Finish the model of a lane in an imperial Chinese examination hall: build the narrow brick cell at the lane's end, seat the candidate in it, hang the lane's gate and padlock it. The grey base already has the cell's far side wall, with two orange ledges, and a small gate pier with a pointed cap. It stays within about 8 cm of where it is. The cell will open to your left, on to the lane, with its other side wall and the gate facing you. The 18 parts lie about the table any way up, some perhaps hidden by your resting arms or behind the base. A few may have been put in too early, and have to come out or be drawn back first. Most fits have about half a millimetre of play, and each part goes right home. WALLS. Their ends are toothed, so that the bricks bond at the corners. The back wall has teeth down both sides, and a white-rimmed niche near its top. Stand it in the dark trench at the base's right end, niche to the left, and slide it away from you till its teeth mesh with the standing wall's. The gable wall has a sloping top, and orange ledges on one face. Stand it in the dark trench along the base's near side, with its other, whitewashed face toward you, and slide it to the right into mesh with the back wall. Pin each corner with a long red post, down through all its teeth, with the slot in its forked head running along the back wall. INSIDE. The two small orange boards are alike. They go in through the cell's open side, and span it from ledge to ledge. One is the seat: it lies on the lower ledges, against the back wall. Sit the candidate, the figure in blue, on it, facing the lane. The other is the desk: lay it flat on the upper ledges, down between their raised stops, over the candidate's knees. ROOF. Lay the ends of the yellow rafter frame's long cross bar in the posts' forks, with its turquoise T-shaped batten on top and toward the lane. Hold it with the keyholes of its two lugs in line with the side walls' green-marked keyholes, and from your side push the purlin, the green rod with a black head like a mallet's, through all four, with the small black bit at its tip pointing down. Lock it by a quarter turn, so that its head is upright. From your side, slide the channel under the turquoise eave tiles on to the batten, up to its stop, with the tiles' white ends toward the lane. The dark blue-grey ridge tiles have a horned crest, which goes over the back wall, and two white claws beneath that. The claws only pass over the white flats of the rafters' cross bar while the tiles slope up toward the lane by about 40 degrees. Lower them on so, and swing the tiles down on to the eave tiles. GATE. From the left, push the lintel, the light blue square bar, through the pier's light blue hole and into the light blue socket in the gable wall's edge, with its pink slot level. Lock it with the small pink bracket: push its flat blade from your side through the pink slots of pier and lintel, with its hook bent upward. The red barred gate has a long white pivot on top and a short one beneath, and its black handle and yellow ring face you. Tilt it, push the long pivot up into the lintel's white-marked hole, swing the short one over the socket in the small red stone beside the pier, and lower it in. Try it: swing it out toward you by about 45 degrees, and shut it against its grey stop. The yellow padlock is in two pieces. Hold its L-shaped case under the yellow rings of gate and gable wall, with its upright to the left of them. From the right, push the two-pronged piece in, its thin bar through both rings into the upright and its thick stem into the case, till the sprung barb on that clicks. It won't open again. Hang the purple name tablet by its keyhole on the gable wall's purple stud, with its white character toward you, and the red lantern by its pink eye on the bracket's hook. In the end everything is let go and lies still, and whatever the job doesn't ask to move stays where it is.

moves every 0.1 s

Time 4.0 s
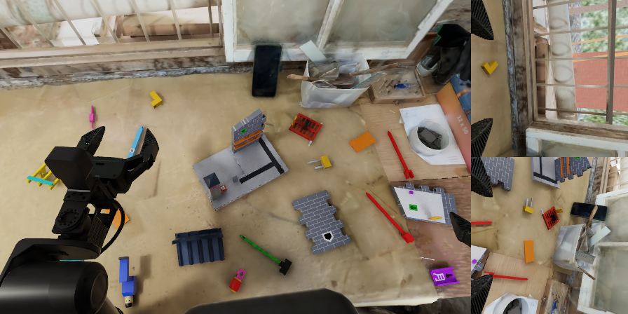C567 R613632286461558571589503546095e609644190 L442629327504523597600501495095e441661206

L501501499501502502460
L503501498502504504460
L507507493503511509460
L510509489504518513471e446481455
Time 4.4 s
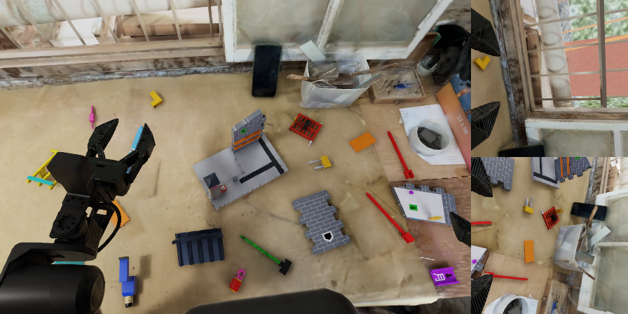C567 R613632286461558571589503546095e609644190 L445628326515518597598510483057e433659198

L515520478502525514488e439470444
L519526471501529515500
L526535460495528511500
L531540453490526507500
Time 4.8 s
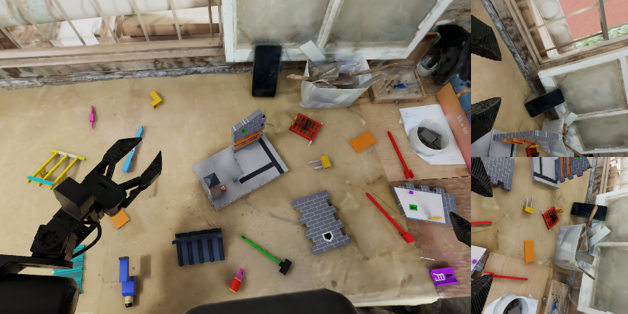C567 R613632286461558571589503546095e609644190 L456637313549524584580524446050e414647181

L533535449483524506500
L530533449478523508500
L530525460480521508500
L530524470481519506500
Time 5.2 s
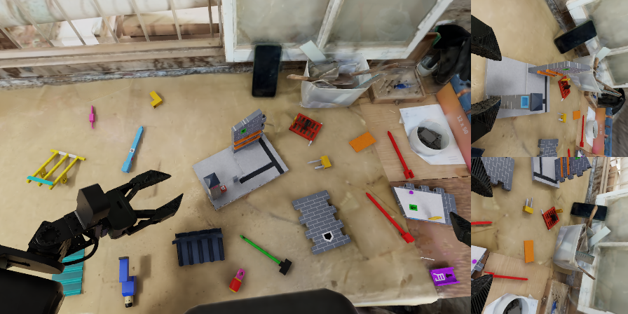C567 R613632286461558571589503546095e609644190 L470650294569549553557508418050e402639184

L529521486488512501500
L525518500496505497500
L520514502499502495500
L513510502500501496500
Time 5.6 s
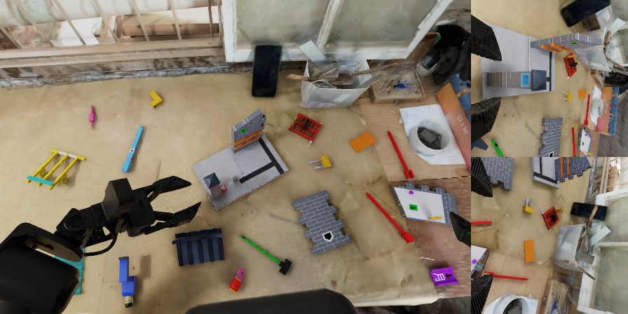C567 R613632286461558571589503546095e609644190 L479657293574550544550501413050e400638191

L506505502e499499500
L502503500e497497501
hold
hold
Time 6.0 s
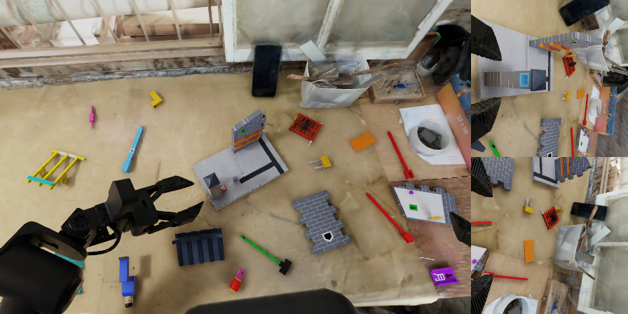C567 R613632286461558571589503546095e609644190 L480658293575549544550501413050e400638191

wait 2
L503503501
L507505503
L512507506
L515508508
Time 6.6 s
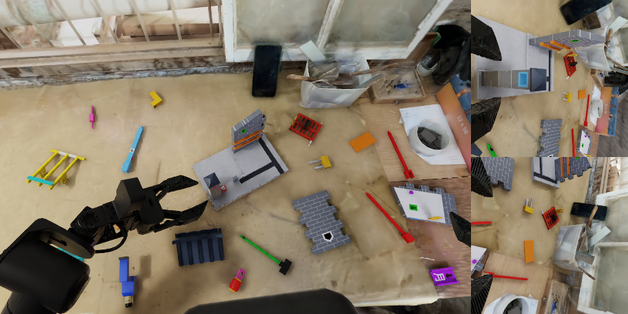C567 R613632286461558571589503546095e609644190 L483660295575550544550501414050e400639193

L514507507
L512506506
L509505505
L509505505
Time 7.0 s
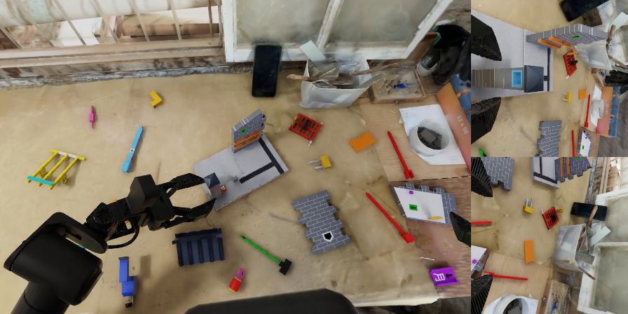C567 R613632286461558571589503546095e609644190 L487663297575550544550501413050e402641197

L507504505
L507504504
L504502502500500501461
L502500501500500500461
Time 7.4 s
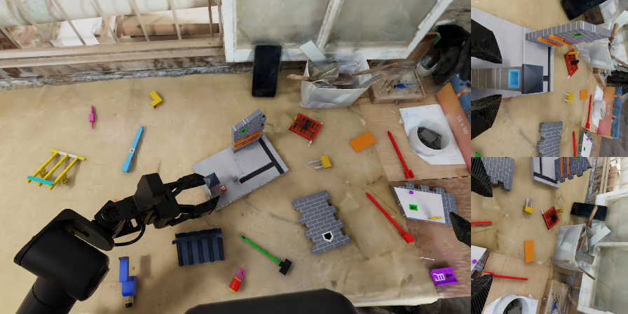C567 R613632286461558571589503546095e609644190 L489664298575550544550501413035e403642199

L500498501500500500469
L500499500500500500486
L501499500500500500486
L501499500500500500486
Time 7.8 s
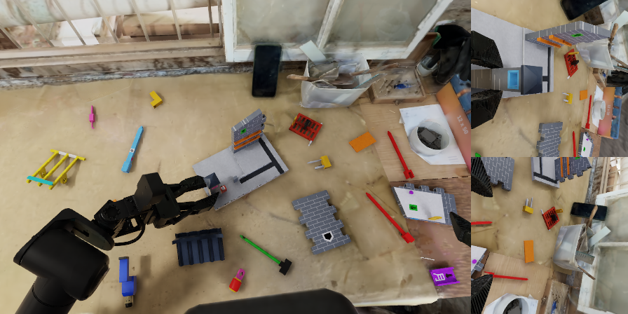C567 R613632286461558571589503546095e609644190 L489664298575550544550501413026e402642199

L499499501500501500490
L498499502500503500490
L495499504500505500490
L494499505500506500490
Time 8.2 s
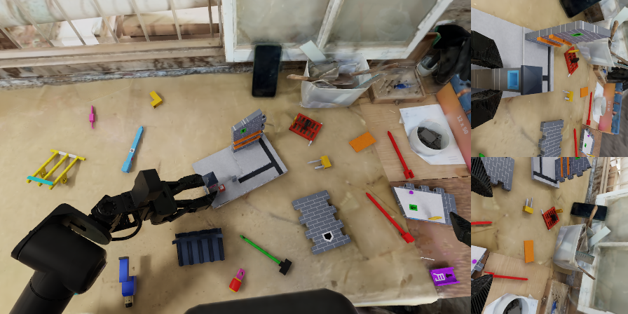C567 R613632286461558571589503546095e609644190 L488664299577550540546500411026e401641201

L492499506500507500490
L491500507501509500490
L490500509501510500490
L489500510500509500490
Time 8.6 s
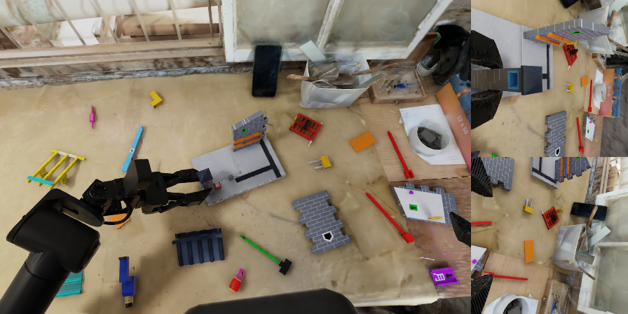C567 R613632286461558571589503546095e609644190 L485664302581550530534501406027e398638206

L489500510500508501490
L489500510500508501490
L490500509500507500490
L492500508500506500490
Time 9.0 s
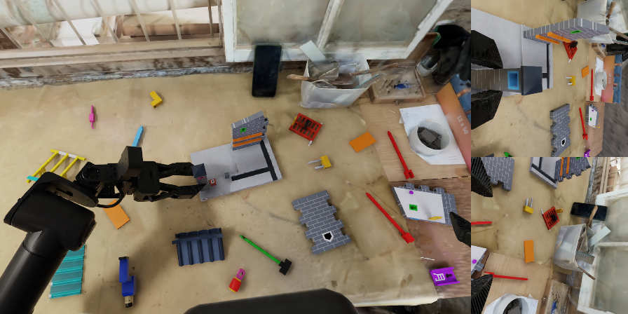C567 R613632286461558571589503546095e609644190 L481664304584550520523500403027e397636212

L495500505500503501490
L497500503
L499500502
hold
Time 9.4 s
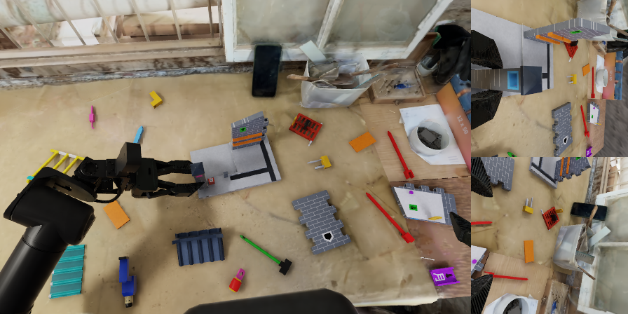C567 R613632286461558571589503546095e609644190 L480664305584550519521500402027e397636213

hold
L499500501500500500523
L499500501500500500523
L500500500500500500520
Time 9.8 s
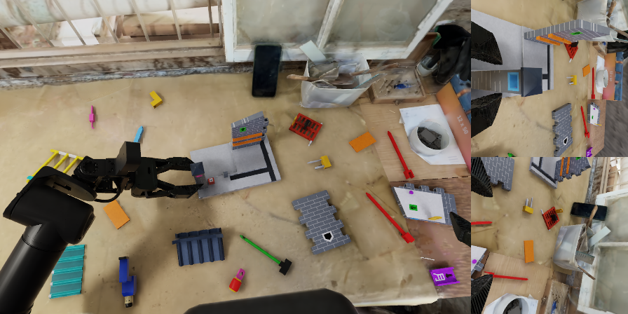C567 R613632286461558571589503546095e609644190 L480664306584550519522501402043e397636214

L500500499500500500509
hold
hold
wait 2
L497498499
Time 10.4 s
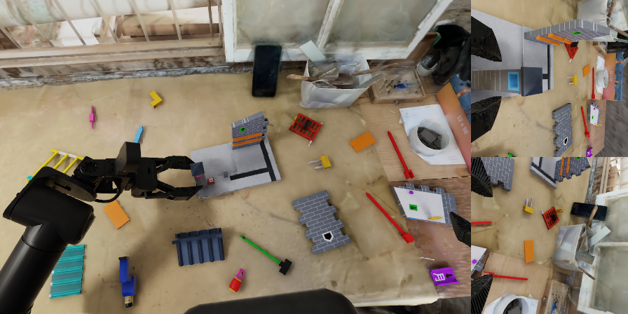C567 R613632286461558571589503546095e609644190 L480664305584550519522501402048e397635213

L494496498
L489494498
L487493497
L482490497
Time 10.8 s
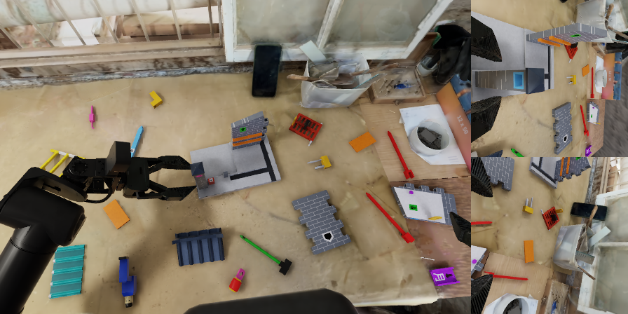C567 R613632286461558571589503546095e609644190 L476661304584550519522500402048e395633212

L480488496
L483491497
L489494498
L495497498
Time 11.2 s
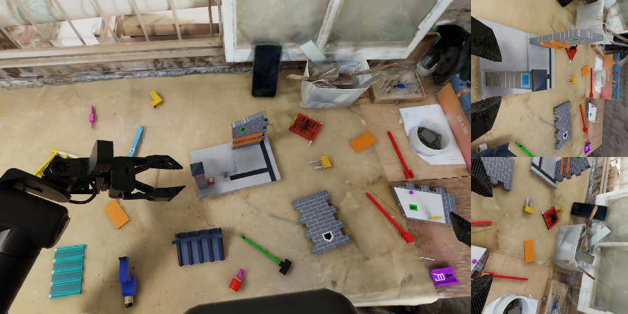C567 R613632286461558571589503546095e609644190 L470658303584550519522501402048e392631209

L498499500
hold
hold
hold
L499496498499500500488
